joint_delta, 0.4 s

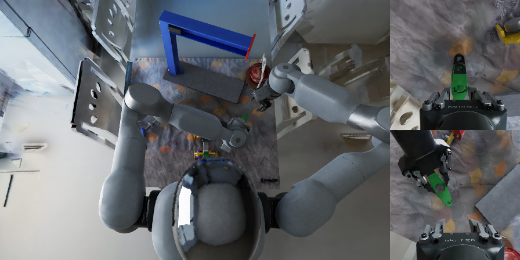R joints 33 38 -87 100 11 -13 -59, 468 -222 135, 9 14 -99, 87 47 15, 49. L joints -9 -85 81 -100 52 -4 65, 403 -174 67, 44 -26 -86, 50 87 -1, 34. Camera -8 28 1217, 31 1 -95, 2 -100 -1

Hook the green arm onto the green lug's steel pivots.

R500500500500500500500501 L511506486496509488510466
